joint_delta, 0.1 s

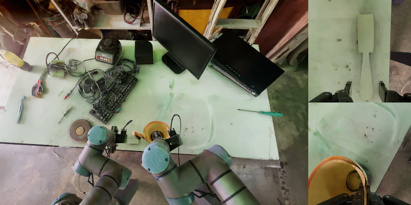R joints 124 -89 112 -120 -99 -83, 365 50 193, 19 -6 -98, -87 -46 -15, 5. L joints 69 -91 141 -139 -89 -111, 372 312 33, 0 4 -100, -100 -1 0, 49. Camera 321 58 948, 31 5 -95, 6 -100 -3

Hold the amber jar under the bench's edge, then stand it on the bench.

R499504503496502497535 L500500500500500500501
